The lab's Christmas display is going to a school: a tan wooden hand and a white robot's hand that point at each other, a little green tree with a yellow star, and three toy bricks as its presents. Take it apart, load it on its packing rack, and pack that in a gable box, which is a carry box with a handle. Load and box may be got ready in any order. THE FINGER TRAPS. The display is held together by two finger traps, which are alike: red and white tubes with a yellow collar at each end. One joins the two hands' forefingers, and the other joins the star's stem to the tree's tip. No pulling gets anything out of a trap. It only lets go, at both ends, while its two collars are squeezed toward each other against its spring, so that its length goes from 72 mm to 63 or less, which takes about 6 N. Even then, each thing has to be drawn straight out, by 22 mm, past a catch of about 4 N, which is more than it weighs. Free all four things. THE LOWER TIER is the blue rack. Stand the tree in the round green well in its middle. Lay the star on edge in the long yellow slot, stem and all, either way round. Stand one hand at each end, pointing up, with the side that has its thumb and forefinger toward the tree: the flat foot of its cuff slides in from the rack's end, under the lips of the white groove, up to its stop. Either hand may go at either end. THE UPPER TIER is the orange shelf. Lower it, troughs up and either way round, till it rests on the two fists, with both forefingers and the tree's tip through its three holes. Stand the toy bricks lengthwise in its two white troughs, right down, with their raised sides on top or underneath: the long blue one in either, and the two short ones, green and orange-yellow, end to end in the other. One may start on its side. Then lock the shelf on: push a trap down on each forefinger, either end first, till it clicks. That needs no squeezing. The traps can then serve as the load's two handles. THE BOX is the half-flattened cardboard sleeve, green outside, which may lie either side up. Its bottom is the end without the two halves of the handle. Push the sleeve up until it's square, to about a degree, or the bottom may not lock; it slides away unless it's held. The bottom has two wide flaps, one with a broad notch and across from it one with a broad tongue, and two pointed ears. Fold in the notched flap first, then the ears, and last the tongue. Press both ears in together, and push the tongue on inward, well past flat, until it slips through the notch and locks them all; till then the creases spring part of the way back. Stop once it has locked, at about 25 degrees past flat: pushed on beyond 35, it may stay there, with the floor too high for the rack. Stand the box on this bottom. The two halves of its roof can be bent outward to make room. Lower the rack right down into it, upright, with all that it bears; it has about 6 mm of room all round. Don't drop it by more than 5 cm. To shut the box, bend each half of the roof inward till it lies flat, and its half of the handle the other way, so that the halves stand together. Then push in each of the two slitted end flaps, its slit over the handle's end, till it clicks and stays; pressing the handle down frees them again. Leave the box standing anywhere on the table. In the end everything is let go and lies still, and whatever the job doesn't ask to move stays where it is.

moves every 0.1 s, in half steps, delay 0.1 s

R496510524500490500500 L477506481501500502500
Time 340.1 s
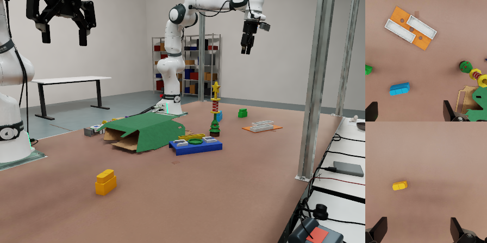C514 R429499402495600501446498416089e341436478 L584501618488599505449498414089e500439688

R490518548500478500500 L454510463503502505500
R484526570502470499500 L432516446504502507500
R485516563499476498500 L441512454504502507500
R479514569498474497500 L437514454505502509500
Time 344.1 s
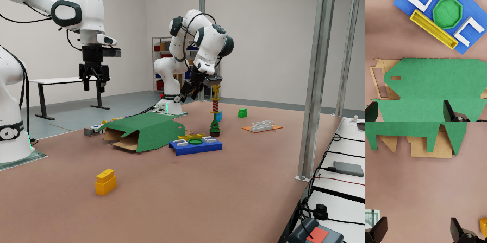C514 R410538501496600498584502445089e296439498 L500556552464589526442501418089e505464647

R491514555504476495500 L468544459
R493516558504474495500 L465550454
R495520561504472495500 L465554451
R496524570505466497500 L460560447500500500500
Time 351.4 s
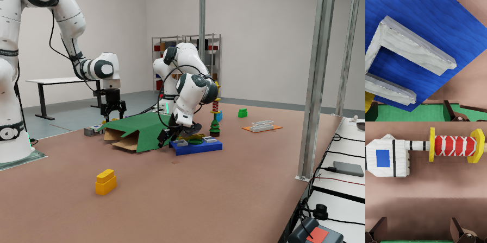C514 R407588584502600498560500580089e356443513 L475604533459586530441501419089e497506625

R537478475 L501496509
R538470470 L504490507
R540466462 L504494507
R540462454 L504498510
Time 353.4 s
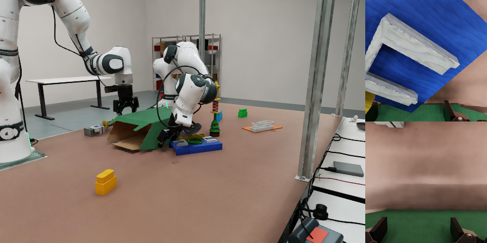C514 R426581573504600499559498581089e357442508 L476603533460587530441501419089e497504625

R492482479 L492504510
R493482481 L492504510
R493482481 L492504510
R492482479 L492504510
R497482476 L492504510
R502482473 L492502510
R506482471 L494500509
R507482470 L495498508
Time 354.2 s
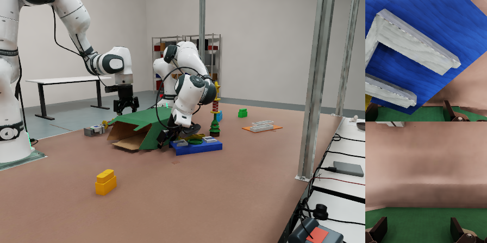C514 R427581573504600499559498581089e357442508 L475604533461587529441501419089e497504626

R507482470500498507500 L497496507
R507484470500500507500 L499498505
R505484474500500507500 L499498505
R500484477501500506500 L499496505
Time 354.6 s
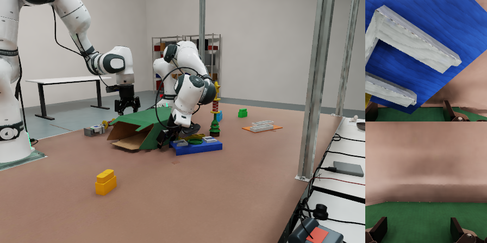C514 R429581571504600499559498581089e358442507 L475604534461587529441500419089e497503626

R497486480501500506500 L497496507
R496486482501500506500 L497496507
R494486483500500507500 L497496507
R494486483500500507500 L499496505
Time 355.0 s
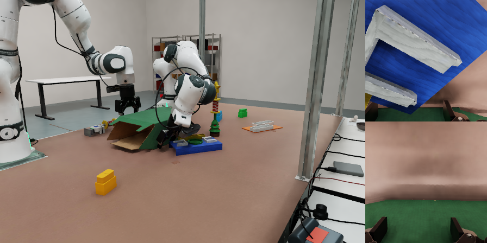C514 R429581571504600499559498581089e358442507 L475604534461587529441501419089e497503626

R494486483500500507500 L499496505
R494486483501500506500 L499496505
R494486483501500506500 L498496504
R494488483 L499496503
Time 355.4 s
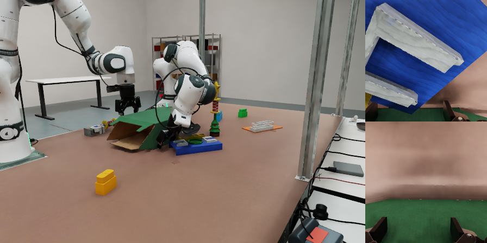C514 R429581570504600499559499580089e358442507 L475604534461587529441501419089e497503626

R492488484 L499496503
R493488485 L499496503
R493488485 L499496503
R493488485 L499496503
R493488485 L499496503
R492488486 L498496504
R493488488 L499496503
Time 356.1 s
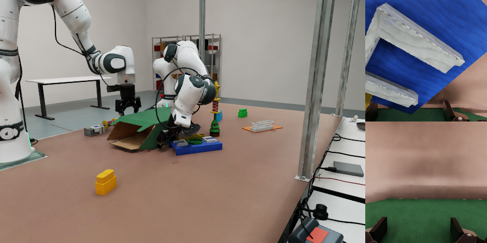C514 R429581570503600499559499580089e358442507 L475604534461587529441501419089e497503626

R492490491 L499496503
R491492494 L498496501
R490494495 L498496501
R491496496 L498496501
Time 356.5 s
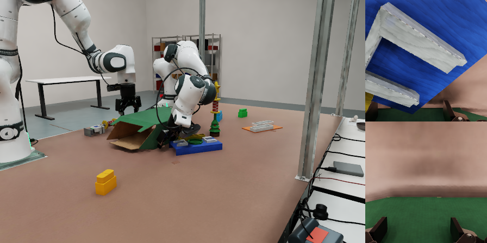C514 R430580569502600499559499580089e357442507 L475604534460587529441501419089e497502626

R491496496 L498496501
R491496496 L498496501
R491496496 L498496501
R491496496 L498496501
R492496495
R493496497
R493498497
R495500499
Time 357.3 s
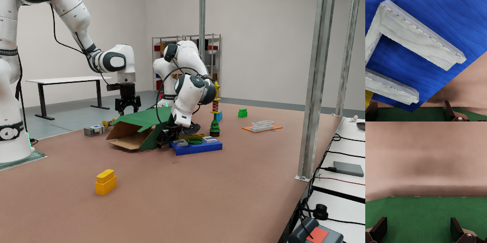C514 R429579568502600499559500580089e356441506 L474604534460587529441500419089e497502626

R495500499
R495500499
R496500500
R496500500
R478466511 L519464489498502497500
R462430523 L538426474496502493500
R467422515502506496460 L541400468489500486500
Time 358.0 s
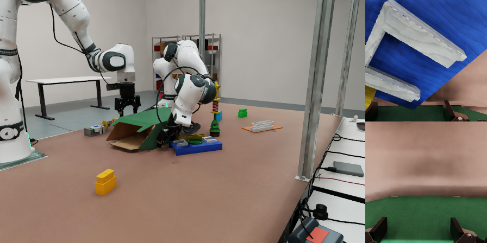C514 R428578569501600499560500580089e355441506 L475602534460587530441501419089e497501626

R479426504506512494460 L540392466482500478500
R488444488507516493460 L534396475481500472500
R494470475509522492460 L528406485479500466500
R497486469512526493460 L530414488478500464500
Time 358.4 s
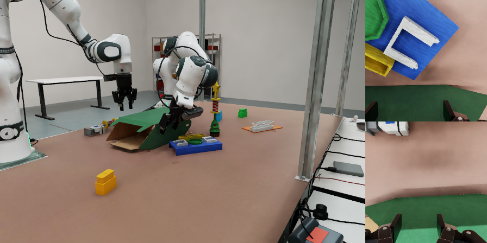C514 R426567569503600502565497576051e345437505 L479585530465591524441499419089e497491629

R501496471514530492460 L530420491477500462500
R506496468518538487465 L524420504477500462500
R510494466521544485481 L516420514476500461500
R510492463521546485492 L496444540479500466500
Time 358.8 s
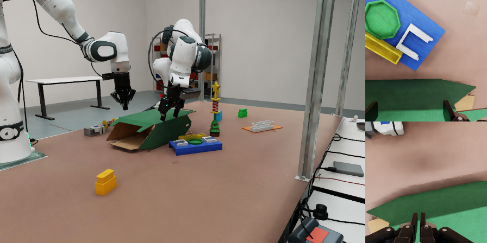C514 R426566564505600508575491565004e339435503 L480571529479597514441499419089e493475635

R508490463518546484500 L478468560482500471500
R506488468515540486500 L476488564485500476500
R505488474516536488500 L472502569487500480500
R506488475517534490500 L470508570489502481500
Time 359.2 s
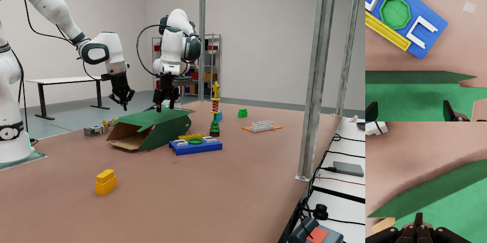C514 R427565558513598515586482548000e333434501 L475564537488599508442500419089e489460646

R509488476517536490500 L465508569488502484500
R509488476518534491500 L457504568488502484500
R507488477519534493500 L453500569486502485500
R507488477519534493500 L450496568486502485500
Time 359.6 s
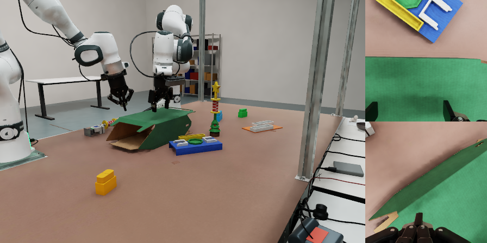C514 R428564553518596521592476530000e329434500 L469567550493600507443501418089e485452654

R508486474524534493500 L457518557486504485500
R507486470525536492500 L463538546487504487500
R505488478519528493500 L475540525488504488500
R507488473520530495500 L485526502489504493500
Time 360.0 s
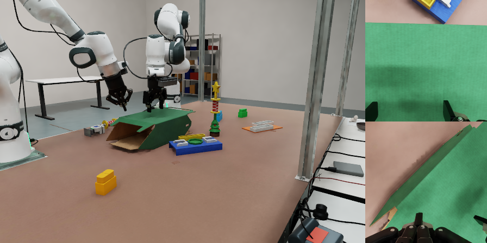C514 R429563548524593528596473509000e326434498 L462570561497600505443502418089e481446662

R510488470523534495500 L492508484490504495500
R518488464527538495500 L498494473490504495500
R522490456528540497500 L497488469490504495500
R526494451529540498500 L497488469490504495500
